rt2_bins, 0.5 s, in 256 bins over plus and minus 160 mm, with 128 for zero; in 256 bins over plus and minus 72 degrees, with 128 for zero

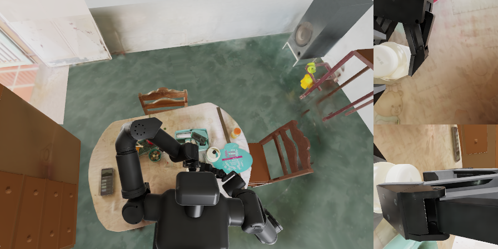R 234 9 41, 19 92 -33, 98 -20 0, 55. L 236 6 107, 1 1 -100, -5 100 1, 57. Camera 17 40 1204, 41 1 -91, 5 -100 2

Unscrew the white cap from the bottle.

0 128 128 128 128 128 128 220 128 128 122 128 128 128 121
